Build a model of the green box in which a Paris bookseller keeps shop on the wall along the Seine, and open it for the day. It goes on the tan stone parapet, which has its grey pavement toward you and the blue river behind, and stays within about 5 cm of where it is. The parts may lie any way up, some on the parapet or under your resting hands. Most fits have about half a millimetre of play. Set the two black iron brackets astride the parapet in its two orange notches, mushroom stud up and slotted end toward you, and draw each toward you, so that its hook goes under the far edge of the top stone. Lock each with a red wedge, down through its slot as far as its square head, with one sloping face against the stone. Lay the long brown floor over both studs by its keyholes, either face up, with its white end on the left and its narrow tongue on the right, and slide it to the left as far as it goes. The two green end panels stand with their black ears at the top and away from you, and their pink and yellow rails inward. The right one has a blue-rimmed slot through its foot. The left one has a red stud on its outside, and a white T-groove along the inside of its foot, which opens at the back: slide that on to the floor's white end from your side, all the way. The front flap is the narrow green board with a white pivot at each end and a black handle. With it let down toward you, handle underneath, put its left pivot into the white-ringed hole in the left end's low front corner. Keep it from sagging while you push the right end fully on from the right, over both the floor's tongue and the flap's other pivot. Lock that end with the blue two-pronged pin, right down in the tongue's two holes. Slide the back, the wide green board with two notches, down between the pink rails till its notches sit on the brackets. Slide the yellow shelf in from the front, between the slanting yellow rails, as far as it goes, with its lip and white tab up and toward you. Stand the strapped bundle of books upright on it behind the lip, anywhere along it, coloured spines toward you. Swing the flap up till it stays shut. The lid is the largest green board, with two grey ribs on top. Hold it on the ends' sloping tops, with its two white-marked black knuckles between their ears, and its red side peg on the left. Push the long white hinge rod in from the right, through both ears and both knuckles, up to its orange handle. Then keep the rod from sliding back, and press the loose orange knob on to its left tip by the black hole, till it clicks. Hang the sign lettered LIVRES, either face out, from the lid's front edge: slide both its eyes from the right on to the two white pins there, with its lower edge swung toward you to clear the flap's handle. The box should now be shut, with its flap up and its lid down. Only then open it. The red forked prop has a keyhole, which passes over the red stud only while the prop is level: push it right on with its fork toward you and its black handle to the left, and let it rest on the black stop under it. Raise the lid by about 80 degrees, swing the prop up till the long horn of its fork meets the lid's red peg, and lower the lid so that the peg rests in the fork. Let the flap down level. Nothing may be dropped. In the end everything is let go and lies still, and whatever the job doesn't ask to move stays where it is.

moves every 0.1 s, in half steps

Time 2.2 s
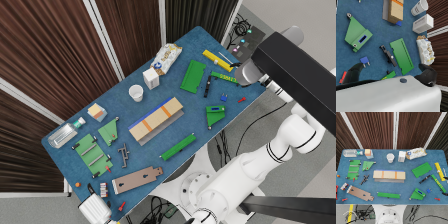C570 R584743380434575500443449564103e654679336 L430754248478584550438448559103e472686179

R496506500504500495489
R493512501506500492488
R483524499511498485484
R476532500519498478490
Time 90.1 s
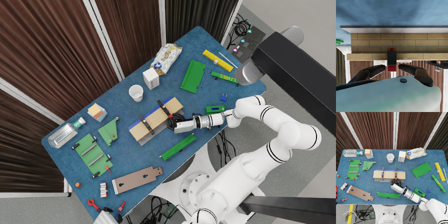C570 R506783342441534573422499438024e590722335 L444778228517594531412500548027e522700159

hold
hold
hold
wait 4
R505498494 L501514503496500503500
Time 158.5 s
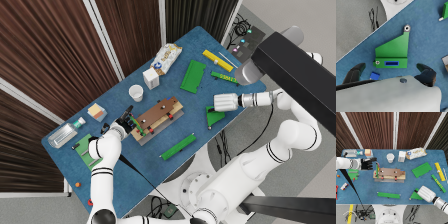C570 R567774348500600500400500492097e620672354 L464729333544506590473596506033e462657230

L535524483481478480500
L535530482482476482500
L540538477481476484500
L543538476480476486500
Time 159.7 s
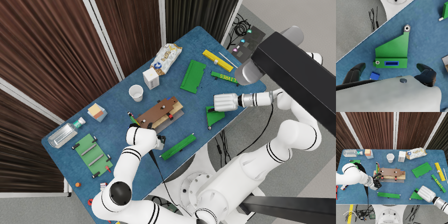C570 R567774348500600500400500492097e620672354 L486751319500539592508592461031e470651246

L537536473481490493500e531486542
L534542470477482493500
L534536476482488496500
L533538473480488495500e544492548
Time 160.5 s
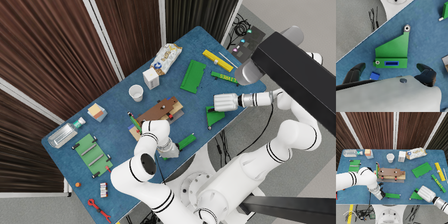C570 R567774348500600500400500492097e620672354 L498764309488562578524578442031e483650262

L536540471478488494500
L532544471478490494500
L534554472478490494500
L535556468478490494500e528546538
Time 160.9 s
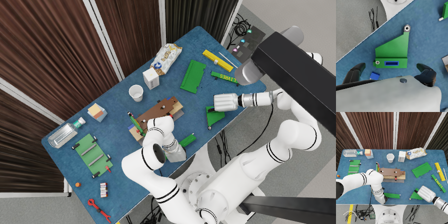C570 R567774348500600500400500492097e620672354 L505773303485573566533567434031e488656270

L531556473478492494500
L526554477483494494500
L524550478485494495500
L517540479487494496500
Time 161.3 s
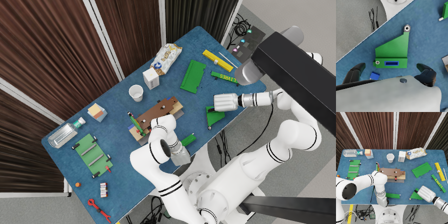C570 R567774348500600500400500492097e620672354 L510783299484581556539558428031e492667275

L511534490490496497500
L506530492492498498500
L505524494
L505520494496498498500
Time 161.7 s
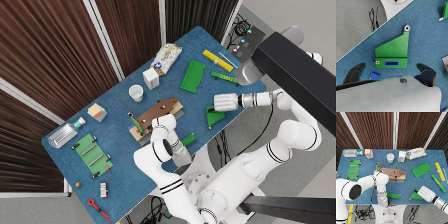C570 R567774348500600500400500492097e620672354 L512789298484584552542553426031e494674277

L504518495
L504516497496500498500
L500516500
L499516502
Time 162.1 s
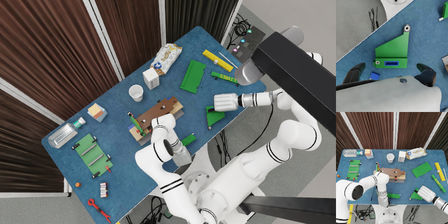C570 R567774348500600500400500492097e620672354 L512792299485585551543552426031e494677277

L500512500
L501506498
L500502496
L500502496
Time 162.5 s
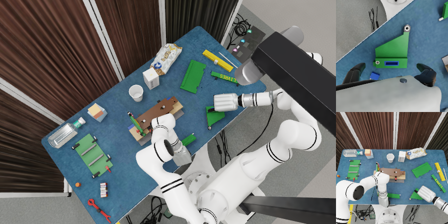C570 R567774348500600500400500492097e620672354 L512793299485585551543552426031e495679277

L500502496
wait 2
L500504500
L499506502
L497508505
L497512507
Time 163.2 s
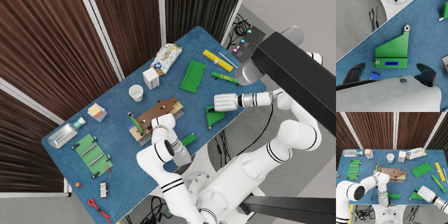C570 R567774348500600500400500492097e620672354 L512794299485585551543552426031e495680278

L497510505
L497508505
L497508505
L497508505
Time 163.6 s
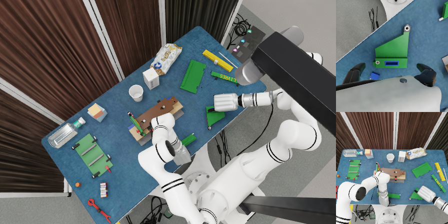C570 R567774348500600500400500492097e620672354 L512796300485585551543552426031e496683278

L498506504
Le493510497
Le491506496
hold
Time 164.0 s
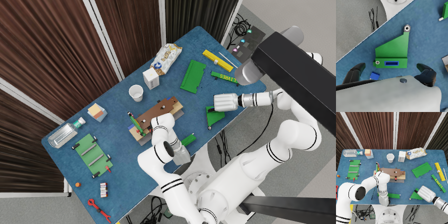C570 R567774348500600500400500492097e620672354 L512797300485585550542552425031e495685277

hold
hold
hold
L499500502500500500483
L499502502500500500483
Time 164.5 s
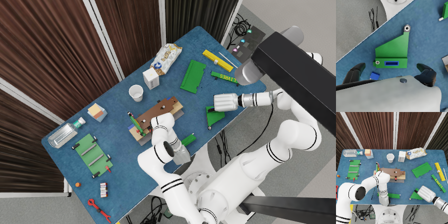C570 R567774348500600500400500492097e620672354 L511797301485585551542552426016e495685277

L501504503500500500491
L502504501
L500502500500500500493
hold
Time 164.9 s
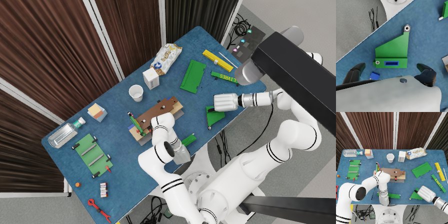C570 R567774348500600500400500492097e620672354 L512797301485585551542552426008e495685277

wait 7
L500496500
L500490500
L499468502
L497448507504498500498
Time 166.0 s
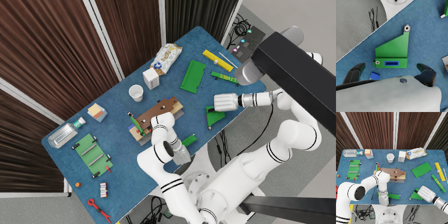C570 R567774348500600500400500492097e620672354 L512794301485585550543551426007e494681277

L491434518512496497498
L483430525519496498498
L477430538529494496498
L478432545535492492498
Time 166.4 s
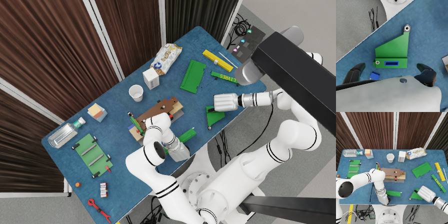C570 R567774348500600500400500492097e620672354 L509781305486577562546560435007e487667272

L471434546537488491498
L471436546537488491498
L471436546537490493498
L471434546537490493498
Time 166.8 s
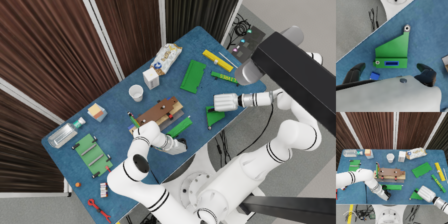C570 R567774348500600500400500492097e620672354 L505770313486563577553570452007e478658262

L473438543535490492498
L475442539533488491498e452496433
L482456529525492494498e463504447
L486468520517496497498
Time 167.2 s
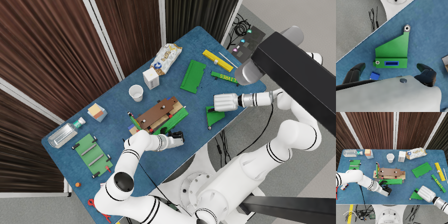C570 R567774348500600500400500492097e620672354 L501759320484545588559576472007e469657250

L493484510507498499499
L496494505
L498496504
L498496504
L498496504
L498496504
L499498502
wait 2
L498500504498500504499
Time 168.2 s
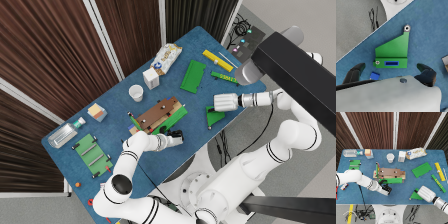C570 R567774348500600500400500492097e620672354 L500758321484543589560576474007e469656250

L497502505494500508499
L491506509488500516499
L489512510482500523499
L489514513479502525499
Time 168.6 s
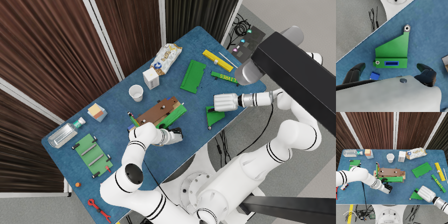C570 R567774348500600500400500492097e620672354 L498758324476549584551580468007e477652257

L489516513477502529499
L489530513478502527499
L491544509479500525499
L489556504482500518499
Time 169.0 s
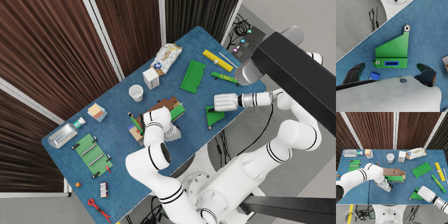C570 R567774348500600500400500492098e620672354 L496763327468555577538582458007e492651270

L492554503488500512499
L491550500491500509499
L496536500495500506499
L494528499
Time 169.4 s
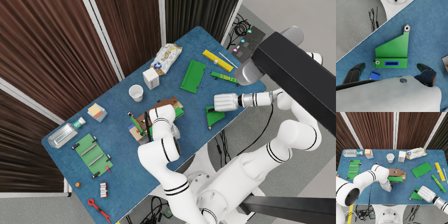C570 R567774348500600500400500492098e620672354 L495772328464557574533582453007e499658276

L490524502
L490522502497500501499
L492520498
L492520498
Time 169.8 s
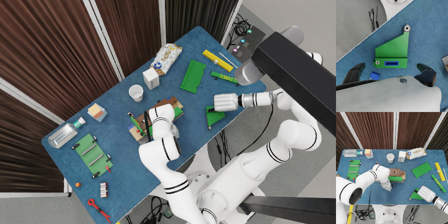C570 R567774348500600500400500492098e620672354 L494775329464557574532582453007e499662277

L493516497
L492514498
L490514502
L491512500
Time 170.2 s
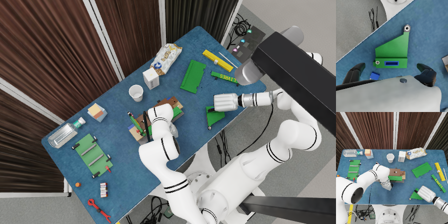C570 R567774348500600500400500492098e620672354 L493777331464557574532582453007e499665278

L495508496
L496506494
L496506494
L496506494
L496506494
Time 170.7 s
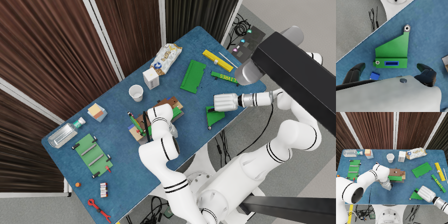C570 R567774348500600500400500492098e620672354 L492778330464557574532582452007e499665278

L497504496
hold
hold
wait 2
L498500499499500502499
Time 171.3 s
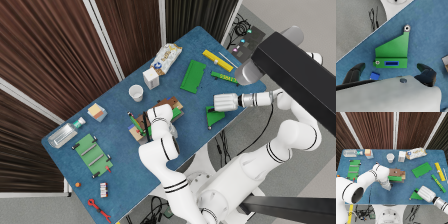C570 R567774348500600500400500492098e620672354 L492778330464557573532582452007e499666278

hold
L497500496
L496498498
L495498496
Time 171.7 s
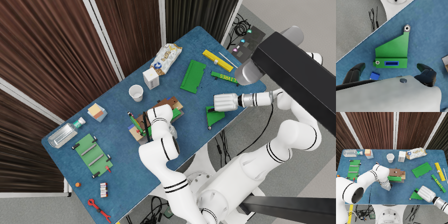C570 R567774348500600500400500492098e620672354 L492778329464558573532582452007e499666278

L493498497
L493498497
L493498497
L491498496
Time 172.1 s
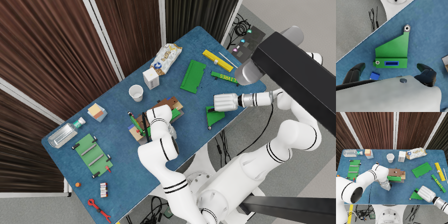C570 R567774348500600500400500492098e620672354 L491778329464557573532582452007e498665277

L492500494
L492500494
L490500493
L492500494
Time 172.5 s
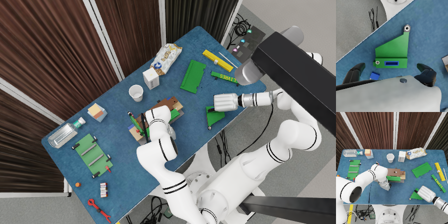C570 R567774348500600500400500492098e620672354 L490778328464557573531582452007e497665277

L493500497
L495500497e489500495
L496500498e489500495
L500500500
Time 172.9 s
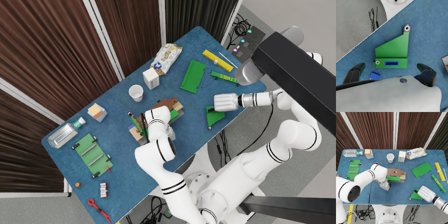C570 R567774348500600500400500492098e620672354 L489778328464557573531582452007e496665277

hold
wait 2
R500514500
R501528498
R503544499500502500500
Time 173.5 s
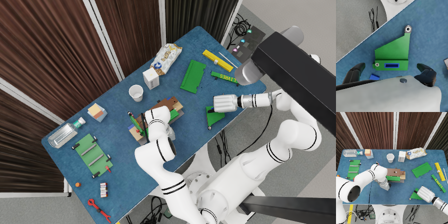C570 R567778347500600500400500492098e620676354 L489778328463557573531582452007e496665277

R502546501
R502542501500504500500
R499526502
R500520500
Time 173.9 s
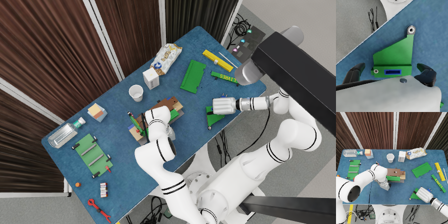C570 R567785347501600500400501494098e620683354 L489778328463557573531582452007e496665277

R499520502
R500520500
R499518502
R500516500
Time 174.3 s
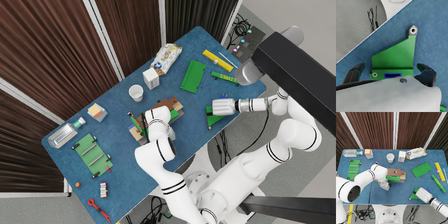C570 R567789347501600501400501494098e620687354 L489778328463557573531582452007e496665277

R499512502
R498512499
R499514502
R500510500
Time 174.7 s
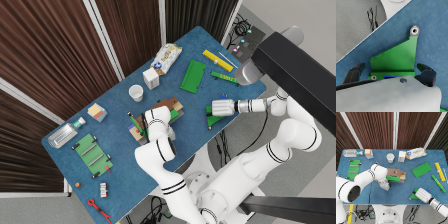C570 R567791347501600500400501494098e620689353 L489778328463557573531582452007e496665277

hold
hold
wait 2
R500504500
R500506500
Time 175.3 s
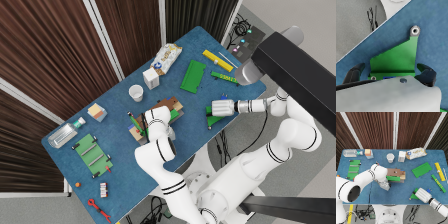C570 R567792347500600501400501494098e620690353 L489778328463557573531582452007e496665277

R500510500
R497514501
R497512501
R500512500
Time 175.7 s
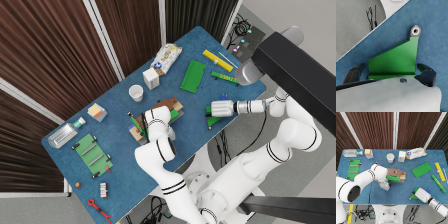C570 R567794348500600501400500494098e620692353 L489778328463557573531582452007e496665277

R502514501
R500510500
R500506500
R501506498
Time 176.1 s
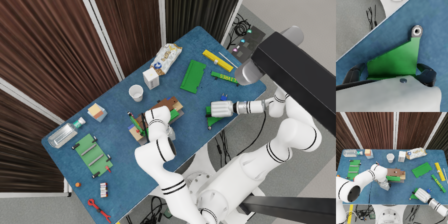C570 R567796348500600501400500494098e620694352 L489778328463557573531582452007e496665277

R501504498
hold
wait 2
R500502500500502500495
R500502500500502500495
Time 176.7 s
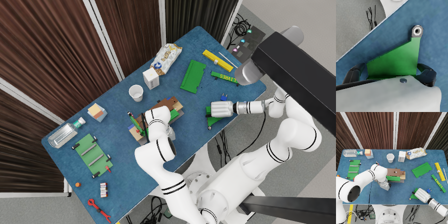C570 R567797348500600501400500495098e620694352 L489778328463557573531582452007e496665277

hold
hold
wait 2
R500500500500500500495
R500500500500500500495
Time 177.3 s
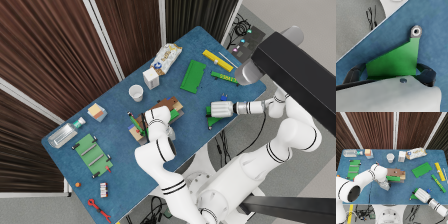C570 R567797348500600501400500495095e620695352 L489778328463557573531582452007e496665277

hold
hold
hold
hold
R500500500500500500460
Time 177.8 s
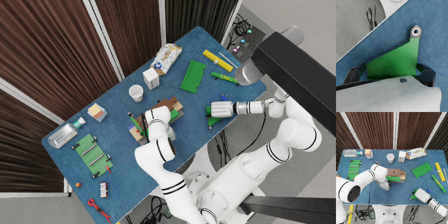C570 R567797348500600501400500495095e620695352 L489778328463557573531582452007e496665277

R500500500500500500460
R500500500500500500460
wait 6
R500494500
R500486500
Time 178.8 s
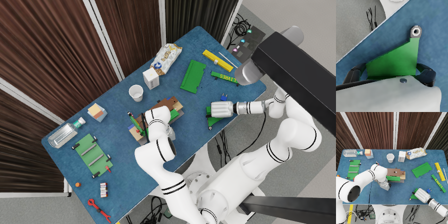C570 R567796347500600500400500495094e620693352 L489778328463557573531582452007e496665277

R499468502
R496454503497500501490
R488452507489504504490
R480456510485508508490
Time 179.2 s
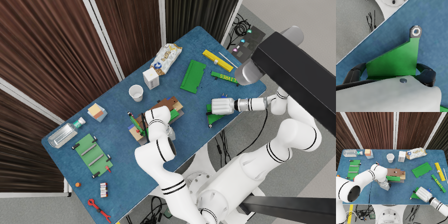C570 R566788348499600495400499498094e620687354 L489778328463557573531582452007e496665277

R479470512487506509490
R481482511488506507490
R484490510490504506490
R484492510490504506490
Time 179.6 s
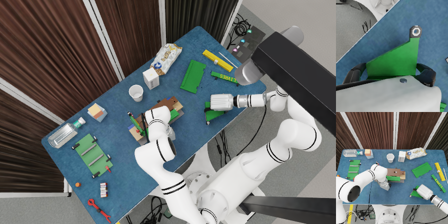C570 R563785350494599485400494503094e619685354 L489778328463557573531582452007e496665277

R488494507494502504490
R486492507494504504490
R486492507490504506490
R490494506496502505490
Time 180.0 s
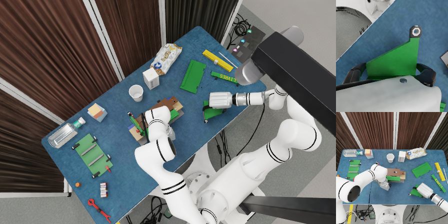C570 R561784351490597480401492506094e619686354 L489778328463557573531582452007e496665277

R494496504
R497498501
hold
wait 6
R495496502495502502490
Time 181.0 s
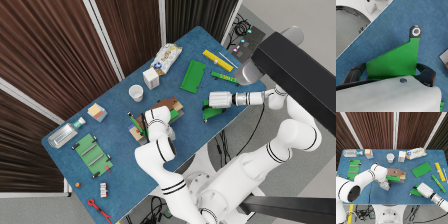C570 R560784351490597479401491507094e618686354 L489778328463557573531582452007e496665277

R489494504491506505490
R477492511483510507490
R471488515475512510490
R467486522474514512490
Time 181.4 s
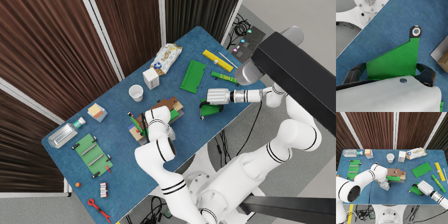C570 R557782352483593468402487515094e618687354 L489778328463557573531582452007e496665277

R464486520473514514490
R462486519473516514490
R463486522472516513490
R464486520472516513490
